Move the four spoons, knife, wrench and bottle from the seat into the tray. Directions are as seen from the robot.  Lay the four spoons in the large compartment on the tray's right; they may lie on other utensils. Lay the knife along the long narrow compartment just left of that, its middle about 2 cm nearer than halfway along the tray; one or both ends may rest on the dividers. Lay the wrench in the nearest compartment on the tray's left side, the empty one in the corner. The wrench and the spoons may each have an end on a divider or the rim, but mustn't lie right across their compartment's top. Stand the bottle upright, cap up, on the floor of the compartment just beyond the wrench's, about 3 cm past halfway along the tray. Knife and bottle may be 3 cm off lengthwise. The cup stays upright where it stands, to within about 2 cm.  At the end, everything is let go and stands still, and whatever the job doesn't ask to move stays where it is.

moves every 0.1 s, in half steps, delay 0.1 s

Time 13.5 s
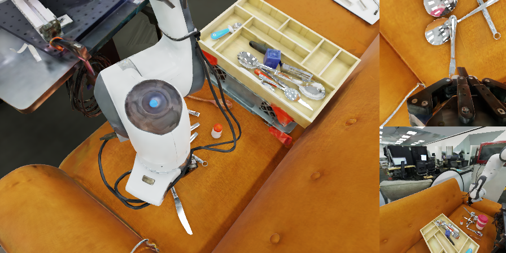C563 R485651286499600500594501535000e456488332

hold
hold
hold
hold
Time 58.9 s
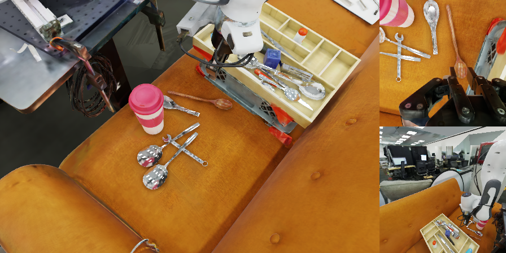C563 R513643362485599504544503590024e481475372

R511588495505472494500
R508592497503476494500
R504598500503476494500
R502600502503476494500
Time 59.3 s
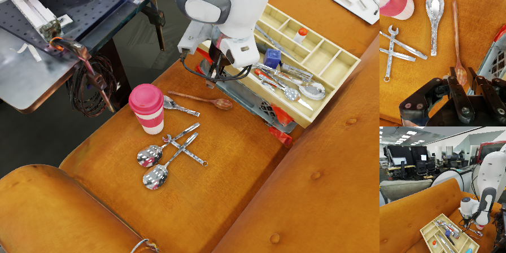C563 R512654363485599504533502594024e484485370

R502586500503480494500
R502580500500486496500
R504570500500490496500
R506562501499492494500
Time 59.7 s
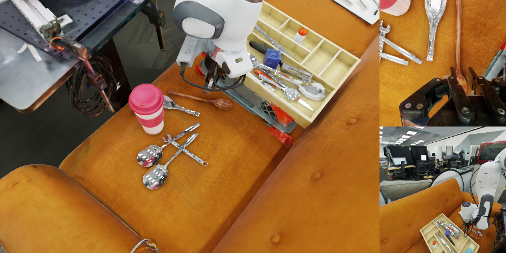C563 R509664364484599504528500596024e486494370

R506554503499492494500
R506548503498494496500
R506542501498494496500
R508538499498494496500
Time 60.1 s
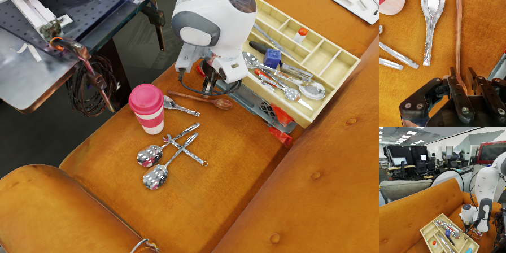C563 R508670366484599505527500596024e486500370

R508536499498494496500
R508536501498494496500
R508534501498494496500
R508530499498494496500
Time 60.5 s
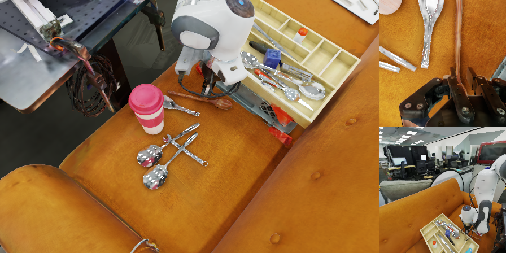C563 R508672366484599505527500596024e487502370

R508524497499494494500
R510520497497496494500
R509516495496496496500
R509514495498496496500
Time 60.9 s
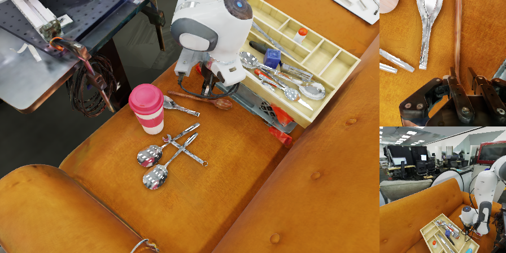C563 R508674367485599505527500596024e487504370

R509514495498496496500
R507514495
R503512494
R500508496
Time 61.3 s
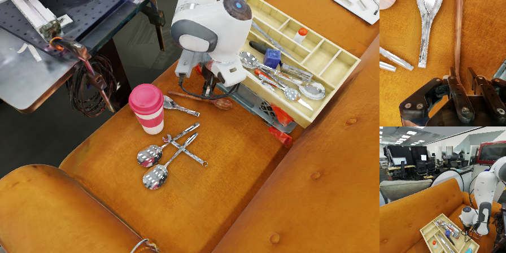C563 R509675366486599504526500597024e487505370

hold
hold
R502496500
R500496500
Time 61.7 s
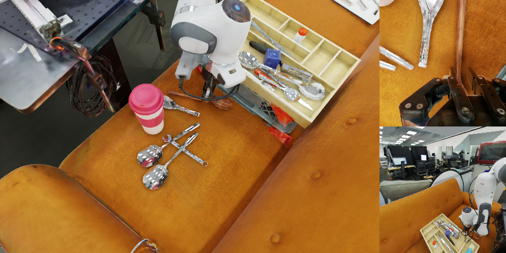C563 R509676366487599503525500597024e487506371

R500496502
R498496502
R498496502
R498496502
R498496502
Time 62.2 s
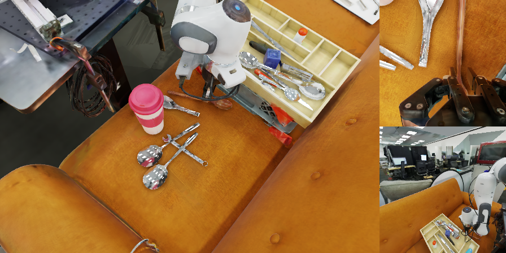C563 R509676366487599503525500597024e487506371

R498496502
R498496502
R498496502
R498496502
R498496502
R498496502
R498496502
R498506502
R496512504
R496518504
R496522504
R496526504
R498530502
R500530500
R504530500
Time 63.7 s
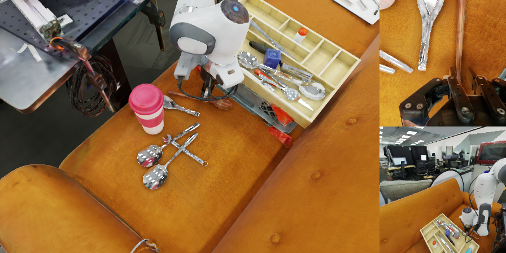C563 R507677366486599504525500597024e487507371

R508528499
R508528497
R510528497
R508528497
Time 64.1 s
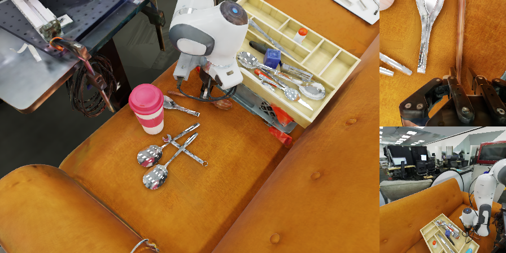C563 R507678367486599504525500597024e487508371

R508526497
R508524497
R510522497
R510520497
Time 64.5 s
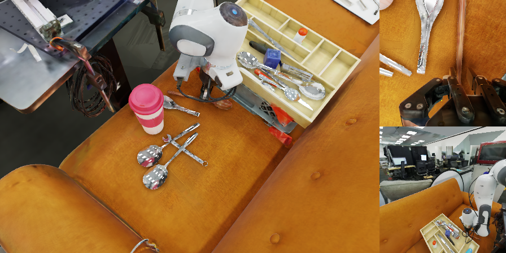C563 R507679367486599504525500597024e487509371

R508518499
R504514498
R504508500
R502504500
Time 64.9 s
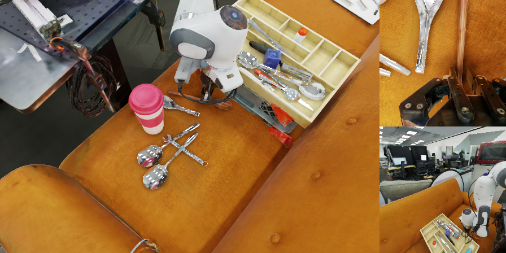C563 R508681366486599504525500597024e487511371

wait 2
R500496500
R500496500
R500496500
R500496500
R500496500
R500496500
R500496500
R500496500
R498496500
R498496500
R498496500
R498496500
R498496502
R498496502
R498498502
R496498502
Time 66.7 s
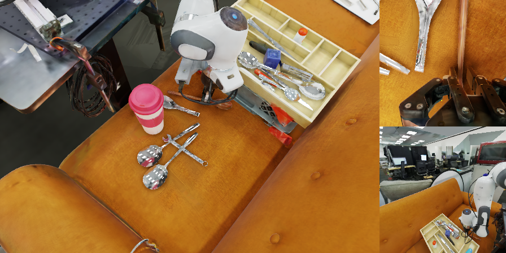C563 R509682366487599504525500597024e487512371

R496498502500498502475
R496498502500498502475
R498498502500500502478
R498498502500500502488
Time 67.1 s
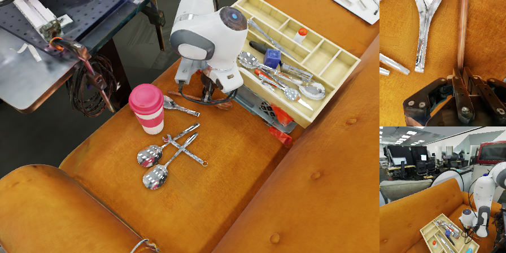C563 R508682366487599504525500597007e487512371

R498498500500500500493
R498498500500500500493
R498500500500500500493
hold
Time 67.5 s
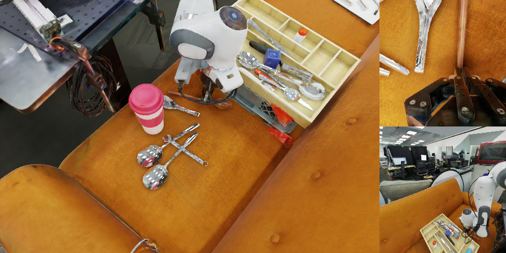C563 R508681366487599504525500597007e487511371

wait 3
R500478500
R500456500
R502422500
R502396500
R498368500
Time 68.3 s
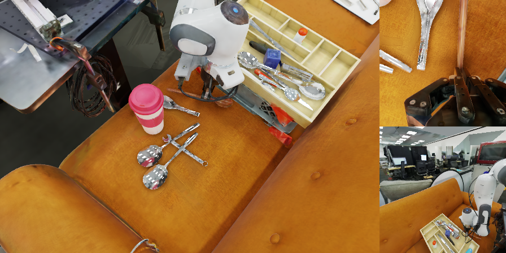C563 R509675366487599503525500597007e487503371

R494346501500504502493
R490334503502506504493
R485326504501508506493
R498326504503510508493
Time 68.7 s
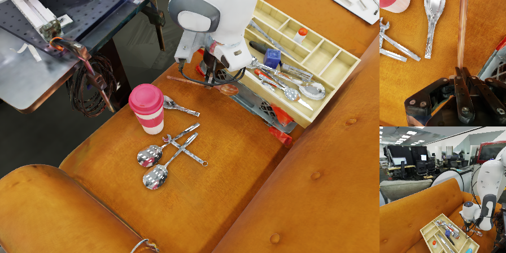C563 R510654366487599503525500597007e484485372

R510328501503514506493
R545348493503514506493
R574368484503516506493
R574412484502514504493
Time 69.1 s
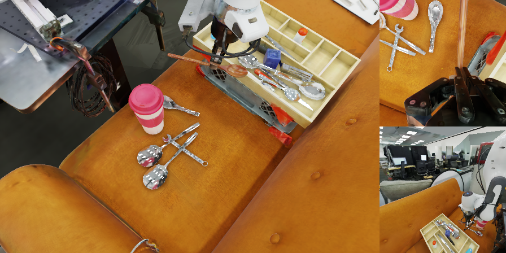C563 R515631365485599504528500596007e477467373

R564450487502512502493
R548482489502510502493
R537500492502510502493
R533504490502508502493
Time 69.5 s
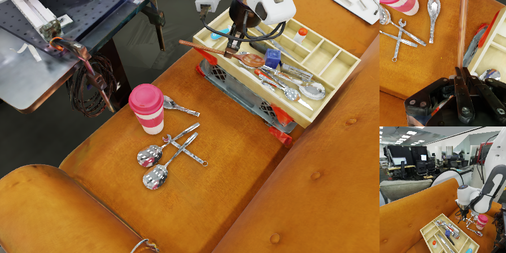C563 R522623364484599505530500595007e473461374

R535506490502508502493
R537506490502508502493
R537508490502508502493
R533510490502508502493
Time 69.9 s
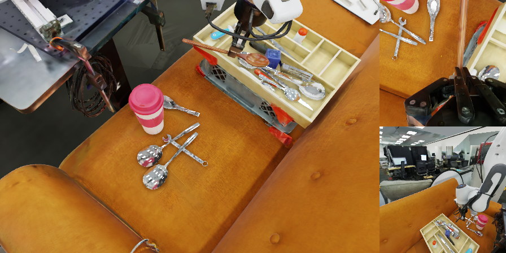C563 R524622364484599505531500595007e473461374

R527512491502508502493
R523514493502508502493
R521514494502508500493
R521514494502508500493
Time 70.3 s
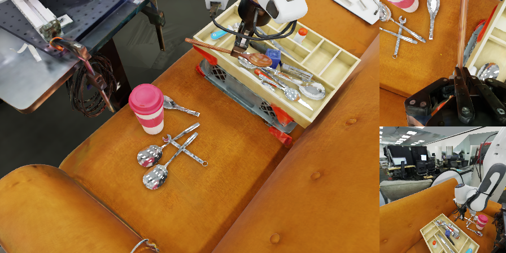C563 R525622363483598505531500595007e474462374

R519514494502508500493
R517514494500506500493
R513510495
R506506497
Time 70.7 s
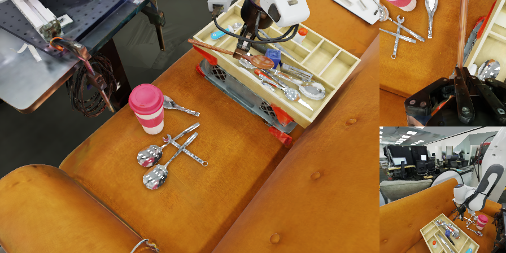C563 R528623363484598506534500594007e474463373

hold
hold
R498496500
R498496500
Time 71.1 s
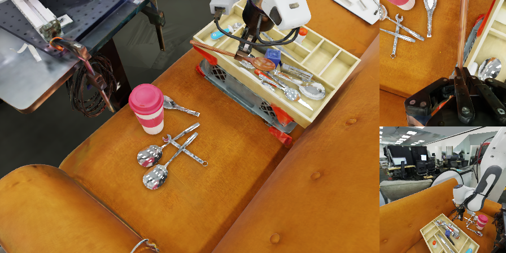C563 R528624363484598506534500594007e475464373

R498496500
R496496500
R496496500
R496496500
R496496500
R496496500
R496496500
R496496500
R496496500
R496496500
R496496500
R498496500
